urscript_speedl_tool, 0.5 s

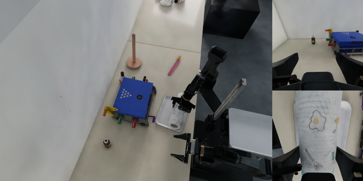R 302 1158 597, -16 98 -7, -92 -13 37, 81. L 214 1037 303, -94 22 25, 26 1 97, 99. Camera 1234, 0 84 54, 100 0 0

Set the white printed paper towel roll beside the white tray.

speedl(in_tool([-0.004, -0.007, 0.030, 0.00, 0.00, 0.00]), a=5) # right
rq_move(150) # right
speedl(in_tool([0.000, 0.000, 0.000, 0.00, 0.00, 0.00]), a=5) # left
rq_move(0) # left
